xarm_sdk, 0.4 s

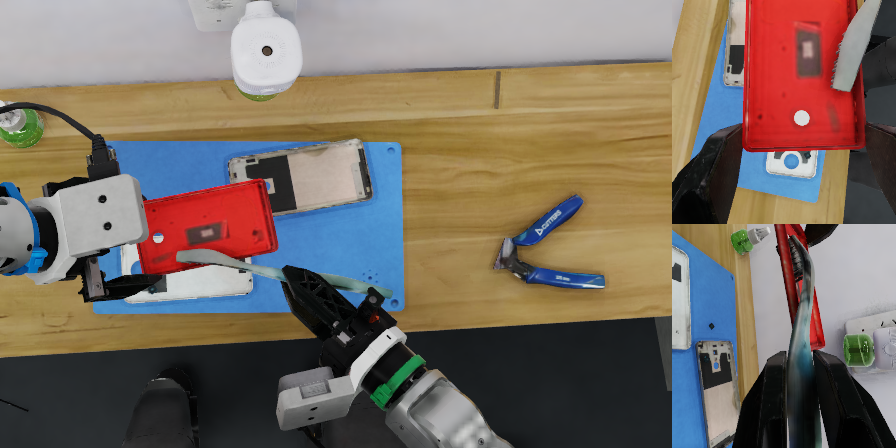R 215 3 181, 66 71 -25, 41 -6 91, 15. L 250 132 180, 14 -60 -79, -97 -23 0, 65. Camera 144 9 864, 18 -6 -98, 1 -100 6
right.set_servo_cartesian([215.4, 2.7, 181.3, 105.4, -19.1, 131.6])
right.set_gripper_position(159)
left.set_servo_cartesian([250.4, 131.7, 179.8, 179.7, -38.2, -76.3])
left.set_gripper_position(690)

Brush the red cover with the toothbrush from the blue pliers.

right.set_servo_cartesian([231.4, -34.8, 174.6, 99.8, -24.4, 138.7])
right.set_gripper_position(0)
left.set_gripper_position(249)
